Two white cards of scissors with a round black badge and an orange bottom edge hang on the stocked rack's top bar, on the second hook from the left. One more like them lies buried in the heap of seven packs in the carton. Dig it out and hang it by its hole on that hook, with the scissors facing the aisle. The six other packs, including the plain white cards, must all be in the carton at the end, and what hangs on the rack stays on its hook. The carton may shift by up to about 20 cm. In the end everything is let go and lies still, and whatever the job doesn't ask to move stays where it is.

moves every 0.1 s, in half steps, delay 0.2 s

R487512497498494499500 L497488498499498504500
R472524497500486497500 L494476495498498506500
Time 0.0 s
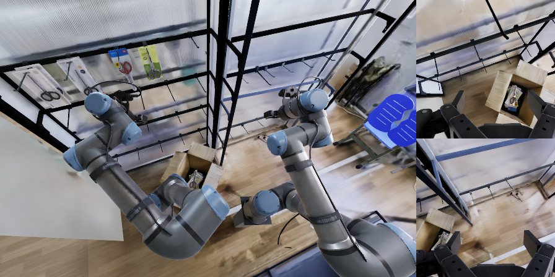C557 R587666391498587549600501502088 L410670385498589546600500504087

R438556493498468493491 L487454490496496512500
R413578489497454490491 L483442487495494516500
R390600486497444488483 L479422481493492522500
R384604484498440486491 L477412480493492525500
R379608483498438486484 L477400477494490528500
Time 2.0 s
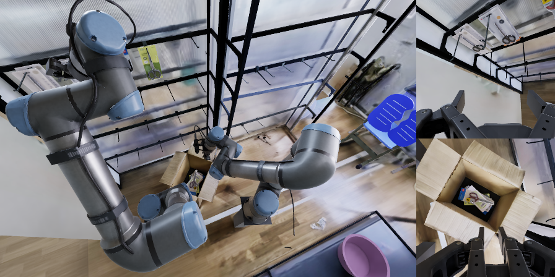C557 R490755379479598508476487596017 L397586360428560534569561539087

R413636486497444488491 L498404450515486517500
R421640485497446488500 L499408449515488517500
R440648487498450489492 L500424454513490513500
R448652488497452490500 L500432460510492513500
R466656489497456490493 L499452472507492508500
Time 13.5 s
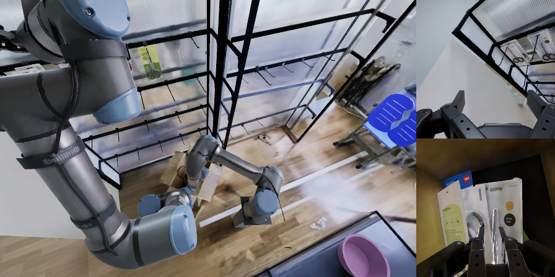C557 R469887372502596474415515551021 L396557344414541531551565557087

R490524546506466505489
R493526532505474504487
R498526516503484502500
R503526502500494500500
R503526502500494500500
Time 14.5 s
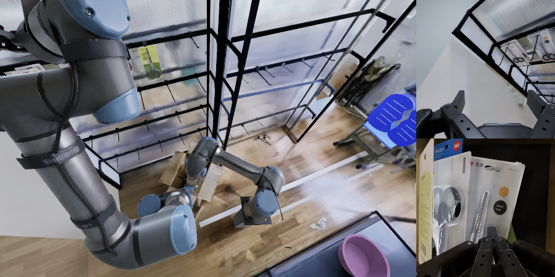C557 R466895380503598478405510530001 L396557344414541531551565557087

R496504502
R491504506502498504500
R485504506502500507500
R485502506502500507500
R491504506
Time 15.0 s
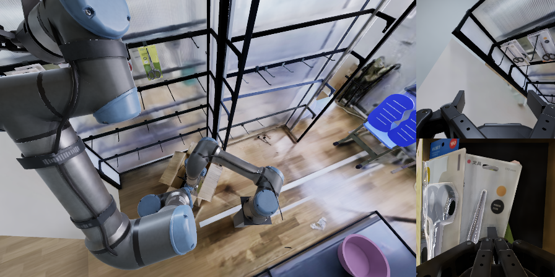C557 R464895381501598480405507529001 L396557344414541531551565557087

R497490500500502500500
R501476498500506500500
R510466493499516494514
R516468492497524490511
R523478490497526488521
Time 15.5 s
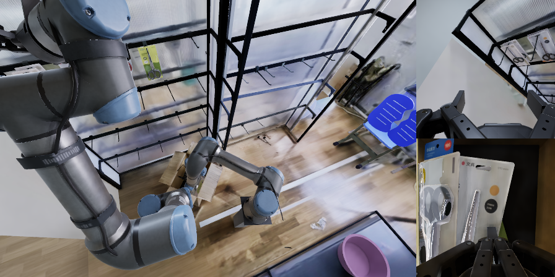C557 R463892381499598480406506533001 L396557344414541531551565557087

R523486490498524489509
R515494494500514493510
R507496498500506497500
hold
hold
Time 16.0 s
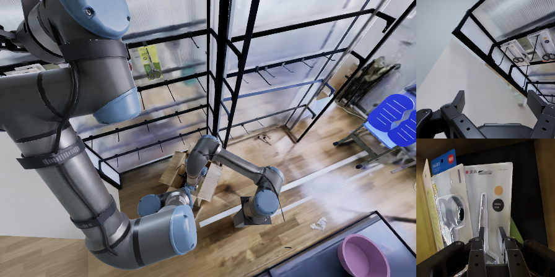C557 R467889380503598479413513547022 L396557344414541531551565557087

hold
hold
R502506484494504498500
R503510470491506496500
R503518467491508496500
R503524472494504498500
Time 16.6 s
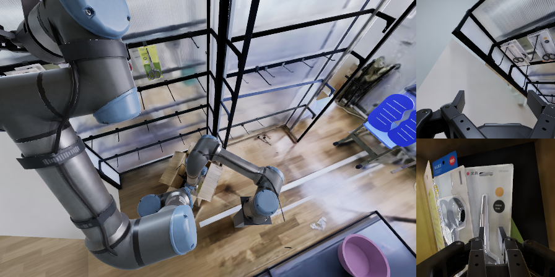C557 R467889378503597476414515548022 L396557344414541531551565557087

R503526482
R503526487
R503522492
R502518494
R501512496
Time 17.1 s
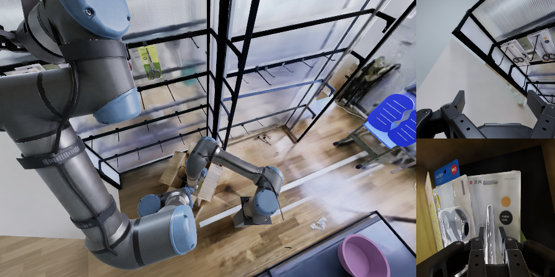C557 R468894374503596473415517550022 L396557344414541531551565557087

R501508496
R502504497498500499479
R502504497498500499479
R502504497498500499480
R501504498500500500486
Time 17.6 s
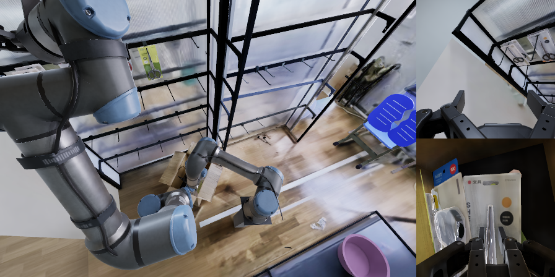C557 R468895373504596473415517549014 L396557344414541531551565557087

R501502498500500500486
R501502498500500500486
hold
R503502500
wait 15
R497498500500496503490
R490494503501494506490
R485488506501488508490
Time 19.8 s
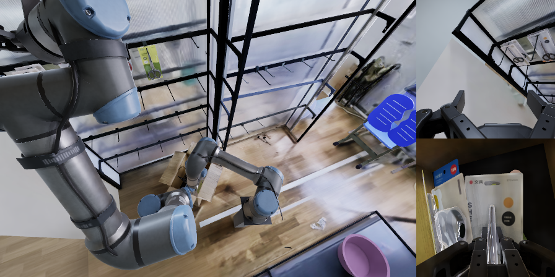C557 R467895373503596473415517549014 L396557344414541531551565557087

R480482507503486510490
R478470509504482511490
R478464509506480512490
R481454508504480511490
R482450507506484509490
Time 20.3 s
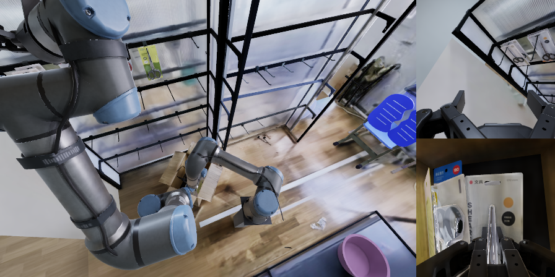C557 R464891374500597475408510539014 L396557344414541531551565557087

R488440503506490505490
R493434500506494502490
R500418497506500499490
R502406497507504498490
R505396496510506497490
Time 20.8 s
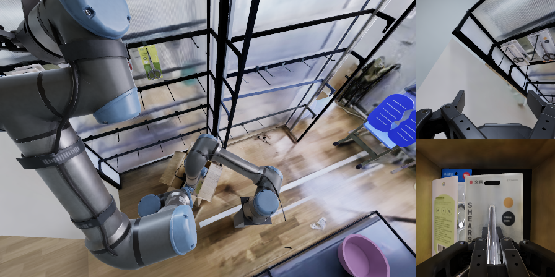C557 R463878374498598479405505532014 L396557344414541531551565557087

R504394498510506497490
R504416498507504498490
R501438498504504498490
R500470500
R497484500
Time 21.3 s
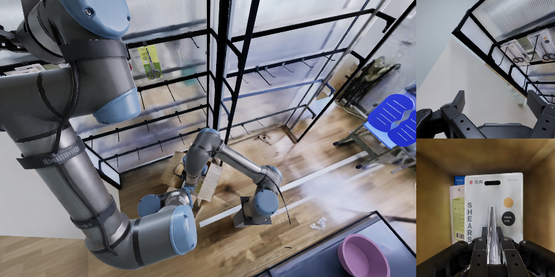C557 R465857373500599485407506536014 L396557344414541531551565557087

R497496500
R497498500
R498498503
R498496503
R498498503
R499498502
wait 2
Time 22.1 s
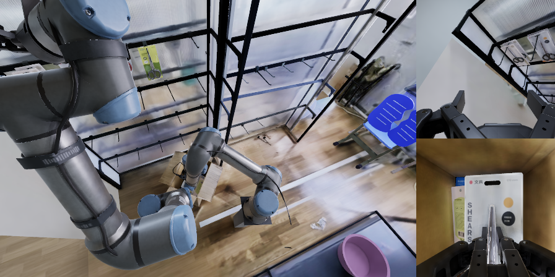C557 R464856374500599485407506536014 L396557344414541531551565557087

R500482500
R500464500
R500418500
R500386500
R498354499
R498346499
R498340499500502503490
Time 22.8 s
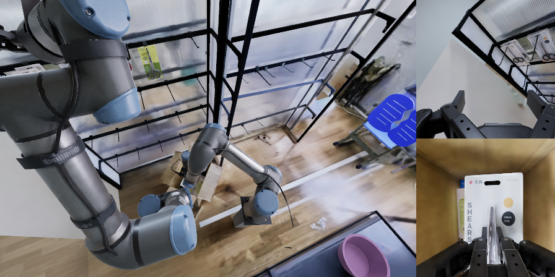C557 R464837374500599485407506536014 L396557344414541531551565557087

R497340498499506504490
R492342497497512510490
R490342497496516512490
R485342496492522517490
R484340495491526518490
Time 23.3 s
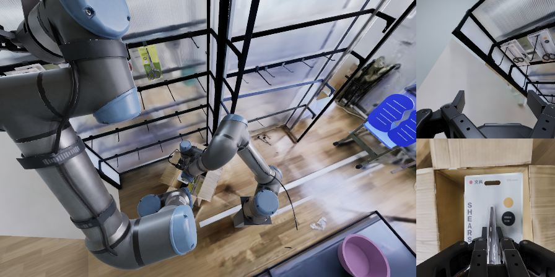C557 R463800373494599484409501542014 L396557344414541531551565557087

R481340495490532523490
R481342495491534526490
R479342494489534527490
R479342494489534527490
R478342496491534526490
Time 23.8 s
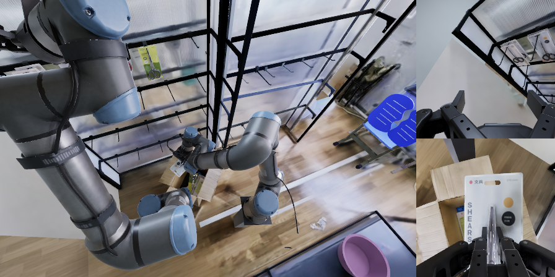C557 R458763373472594481423489563014 L396557344414541531551565557087

R478344496491536526490
R472342497489534527490
R465342496488536529490
R456344499488536529490
R450346497489536527490
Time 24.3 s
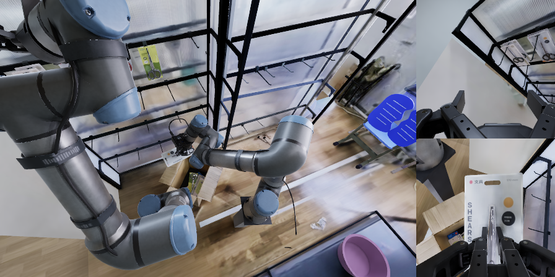C557 R452727372448584485447481582014 L396557344414541531551565557087

R438348496489534527490
R434350495489536527490
R424356497488536529490
R420358497488536529490
R410364496488536529490
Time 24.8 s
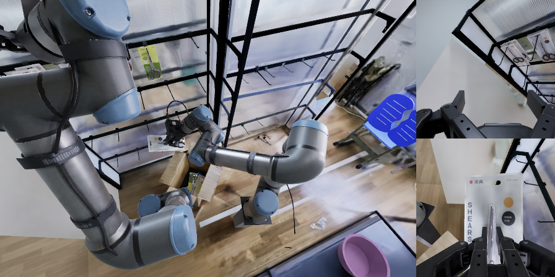C557 R439692372428569497477481595014 L396557344414541531551565557087

R405368496489536527490
R397376497489536527490
R391382498489534527490
R387386497489534527490
R387388497491534526490
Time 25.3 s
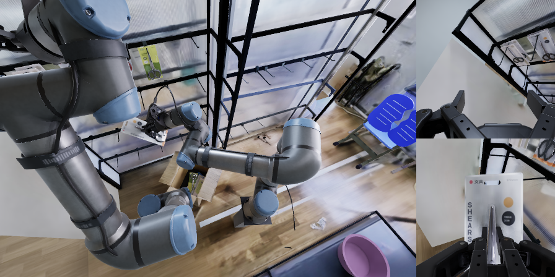C557 R417662371416552515509487599014 L396557344414541531551565557087

R385390495491534526490
R385390495489534527490
R390396496489532524490
R397402497490530523490
R424430497493522515490
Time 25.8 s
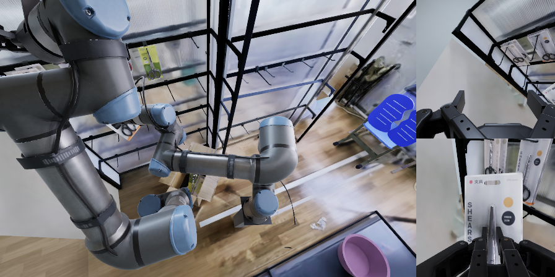C557 R391635371413535535537500593014 L396557344414541531551565557087

R447454497496514512490
R477484497496506505490
R488496496
R497504498
hold
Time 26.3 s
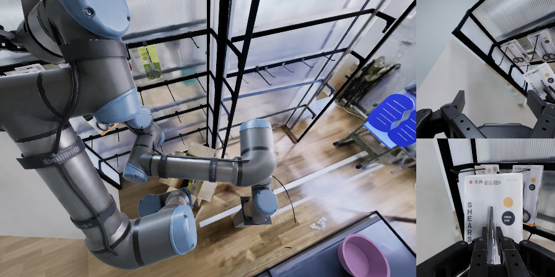C557 R380625371415530543547507588014 L396557344414541531551565557087

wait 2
R487498507
R477492517
R464486531502502501490
R458482536
R463490535
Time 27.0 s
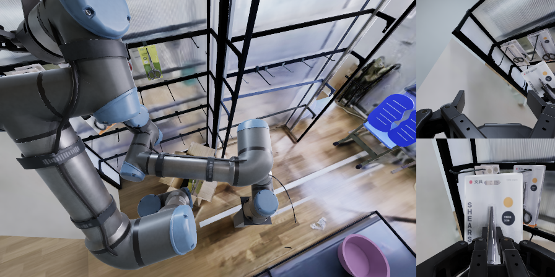C557 R376623373415529544547507588014 L396557344414541531551565557087

R473498529
R486508522
R491508518
R495510516
R495510514
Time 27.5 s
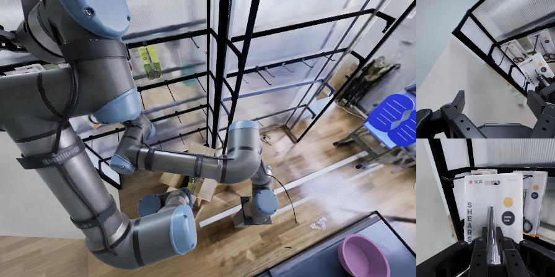C557 R370623379415529544548507588014 L396557344414541531551565557087

R496508512
R497508510
R500504507
hold
hold
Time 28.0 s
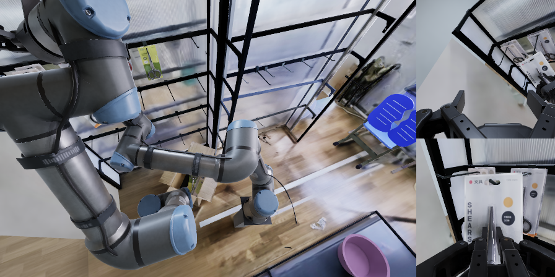C557 R370625381415529544548507588014 L396557344414541531551565557087

hold
R496504505503502502490
R493508510507504508490
R487514513512508511490
R486516512512508514490
R483516515513512515490
R480516520515514517490
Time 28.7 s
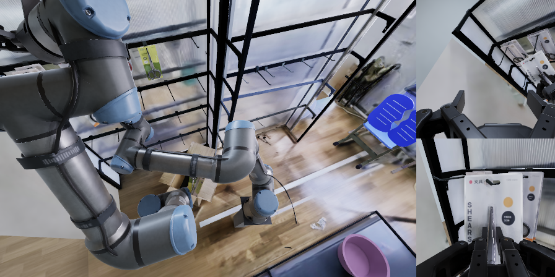C557 R368626384415521549551505586014 L396557344414541531551565557087

R476516525521518519490
R473510529523520523490
R472510534524528521490
R471510538523532520490
R475510533519530515490
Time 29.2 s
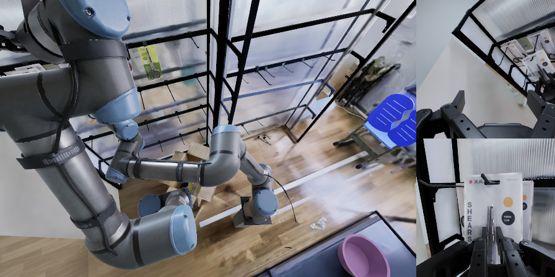C557 R363628390422498563563501578014 L396557344414541531551565557087

R479508527516524512490
R487506513508512506490
R495504504
hold
hold
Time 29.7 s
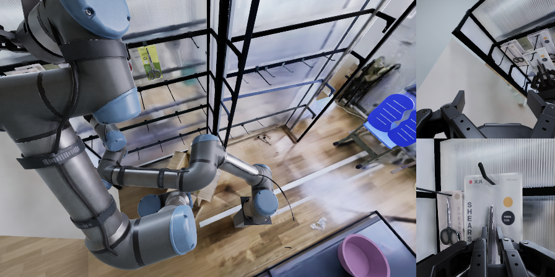C557 R359630395434485573574499567014 L396557344414541531551565557087

hold
R500498500500500500519
R500498500500500500519
R500498500500500500519
R500498500500500500510
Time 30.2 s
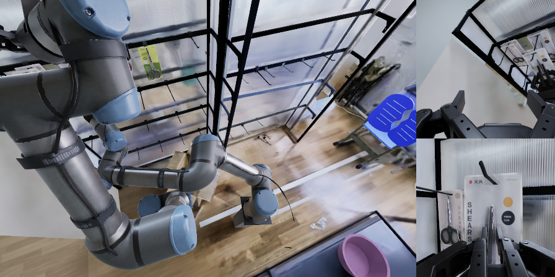C557 R359630395434485573574499567023 L396557344414541531551565557087

R500498500
R502498501
R502500501
R500500500
hold
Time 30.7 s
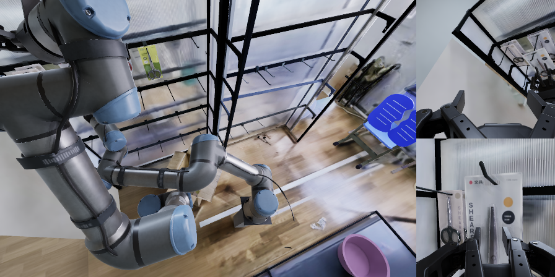C557 R359629395434485573574499567033 L396557344414541531551565557087

hold
hold
R511504488
R521506476
R546508462
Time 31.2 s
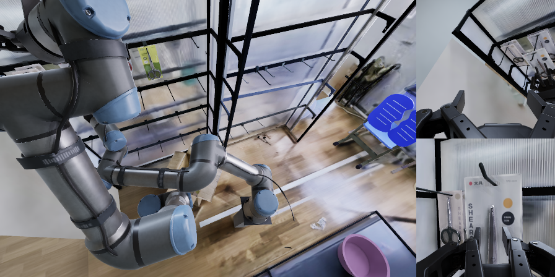C557 R359630395434485573574499567033 L396557344414541531551565557087

R560506458
R589506465500500500513
R605506474500500500513
R592504485500500500516
R564502489
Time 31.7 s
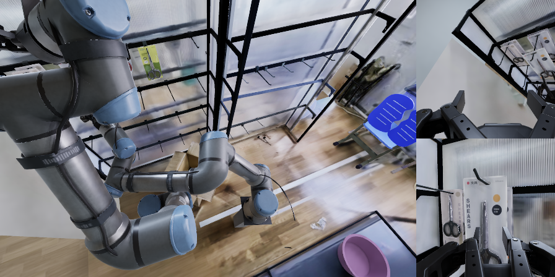C557 R375632387434486574574499567045 L396557344414541531551565557087

R528500493
R512498497
hold
hold
hold
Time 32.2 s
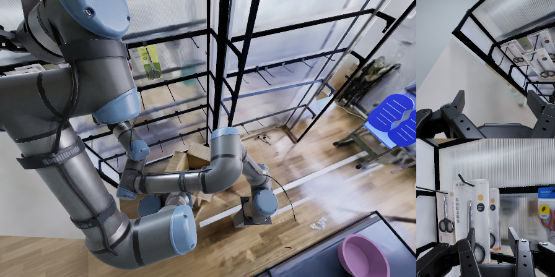C557 R383632386434486573574499567049 L396557344414541531551565557087

hold
hold
hold
hold
hold
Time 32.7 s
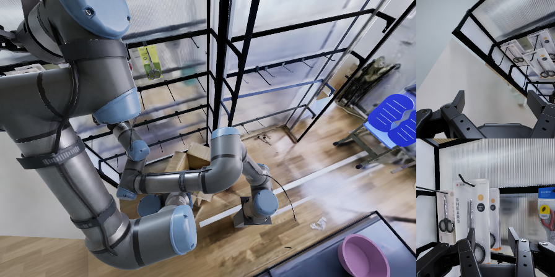C557 R383632386434486573574499567049 L396557344414541531551565557087

hold
hold
hold
hold
hold
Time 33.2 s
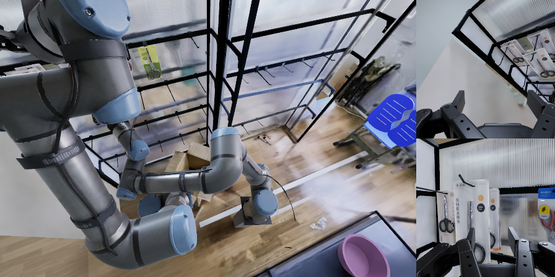C557 R383632386434486573574499567049 L396557344414541531551565557087

done
